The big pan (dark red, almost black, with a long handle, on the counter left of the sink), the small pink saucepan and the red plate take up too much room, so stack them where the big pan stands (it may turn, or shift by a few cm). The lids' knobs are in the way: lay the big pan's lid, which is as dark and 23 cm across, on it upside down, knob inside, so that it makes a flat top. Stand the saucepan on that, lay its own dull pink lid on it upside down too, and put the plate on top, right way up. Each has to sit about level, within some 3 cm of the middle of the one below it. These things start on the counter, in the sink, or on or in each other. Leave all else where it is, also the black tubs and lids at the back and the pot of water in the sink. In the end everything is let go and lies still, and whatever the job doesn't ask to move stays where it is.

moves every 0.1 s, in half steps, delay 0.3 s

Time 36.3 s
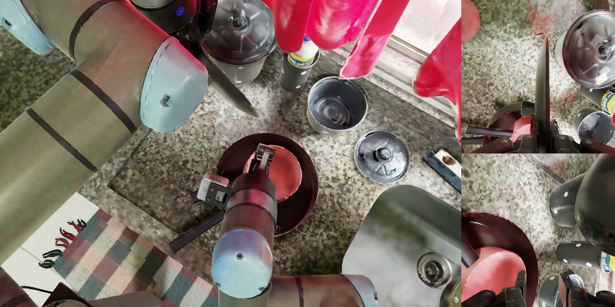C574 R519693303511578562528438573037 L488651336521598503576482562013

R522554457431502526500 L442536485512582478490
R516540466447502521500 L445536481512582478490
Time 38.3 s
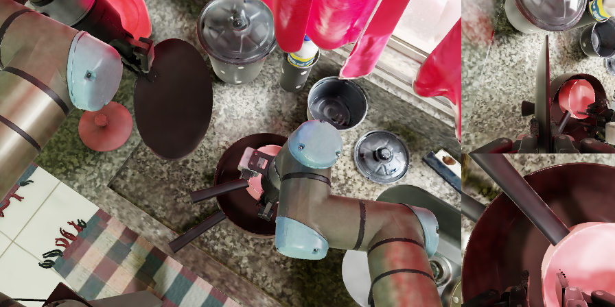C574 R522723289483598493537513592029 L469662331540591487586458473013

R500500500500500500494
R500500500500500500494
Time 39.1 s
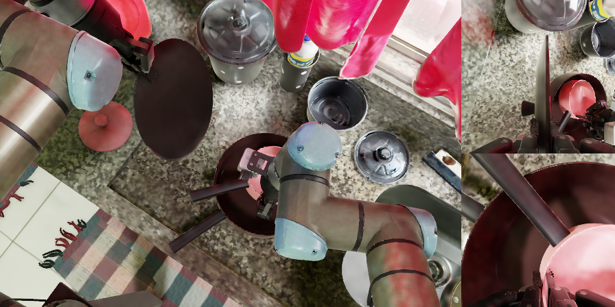C574 R522723289483598494537513592007 L469662331540591487586458473013

R530366480513484484494 L523516487492506488490
R556380458512484485495 L547534476485512474490
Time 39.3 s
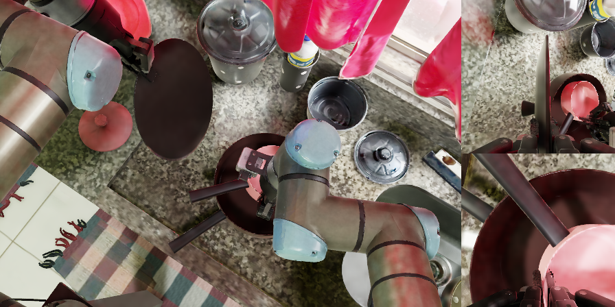C574 R522717288485599494535511593006 L469662331540591487586458472013

R590430426510486489495 L576562460474522457490
R607466415508490490494 L589578454470526450490
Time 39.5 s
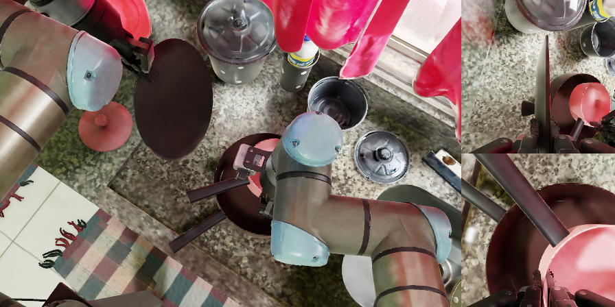C574 R523705288489599497531506595006 L469662331541590487586457472013

R618502406507492493495 L596592449468528447490
R619504408507494493494 L594596450468526447490
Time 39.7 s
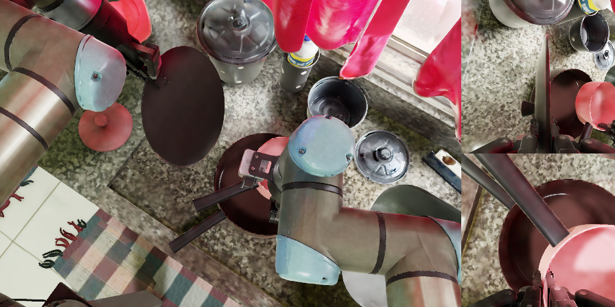C574 R528695283494600500526502596006 L474666329548585480580448471013

R614508408506494494495 L589600454469524449490
R610508413504494495495 L587602455469524449490
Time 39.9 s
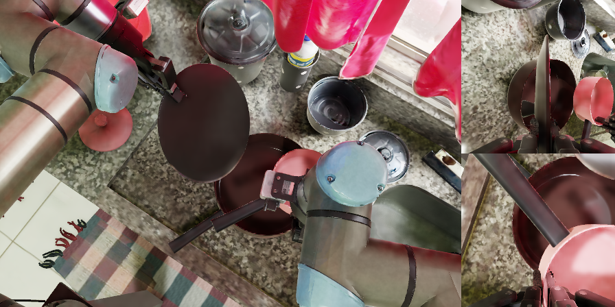C574 R538694275497600502523499597006 L482673324559574467568433471013

R586506431504496495495 L582606458471524452490
R567504449502496496495 L578608458471524452490
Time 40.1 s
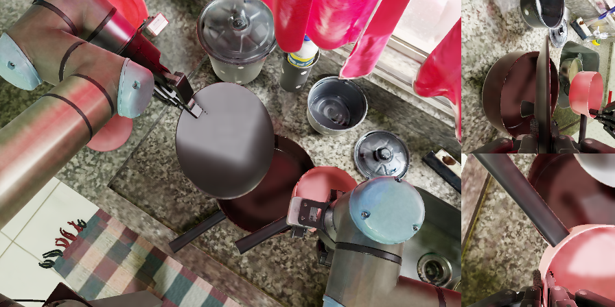C574 R549694267498600504521497598006 L490682320567559456553420473013

R531500475 L560586470479518464490
R515498490 L543564479484512472490
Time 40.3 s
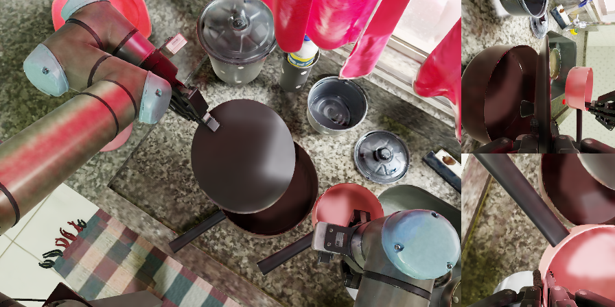C574 R558695259500600505520495598006 L498691316572543446538410478012

L522532490494506487490
L511514495497504495490
